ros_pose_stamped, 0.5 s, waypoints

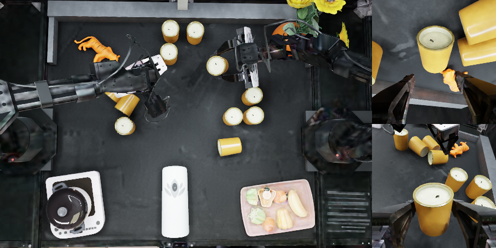R 204 -95 112, -6 83 -56, 96 19 19, 48. L 192 131 78, 30 20 -93, -53 85 1, 54. Camera -9 6 856, 7 -3 -100, 0 -100 3
right_pose: {position: {x: 0.2041, y: -0.0950, z: 0.1124}, orientation: {x: -0.525, y: -0.709, z: -0.358, w: 0.305}}
right_gripper: {position: 0.0480}
left_pose: {position: {x: 0.1919, y: 0.1308, z: 0.0782}, orientation: {x: -0.269, y: 0.946, z: 0.056, w: 0.175}}
left_gripper: {position: 0.0538}

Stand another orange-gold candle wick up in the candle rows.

right_pose: {position: {x: 0.2548, y: -0.0386, z: 0.0912}, orientation: {x: -0.598, y: -0.544, z: -0.444, w: 0.387}}
right_gripper: {position: 0.0047}
left_pose: {position: {x: 0.1918, y: 0.1269, z: 0.0799}, orientation: {x: -0.269, y: 0.945, z: 0.053, w: 0.179}}
left_gripper: {position: 0.0552}
